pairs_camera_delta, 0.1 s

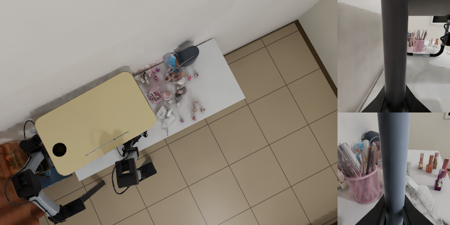R -113 52 1342, 68 -72 14, 73 68 -1, 15. L -661 68 1331, 79 -61 1, 61 79 -10, 14. Camera 1466, 1 -9 -100

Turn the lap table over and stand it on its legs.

R: position x=+1 y=+5 z=+14 rotation rx=-4.1 ry=+1.6 rz=+0.3 grip=-15 | L: position x=-22 y=-13 z=+7 rotation rx=+2.3 ry=-0.4 rz=-7.5 grip=-14
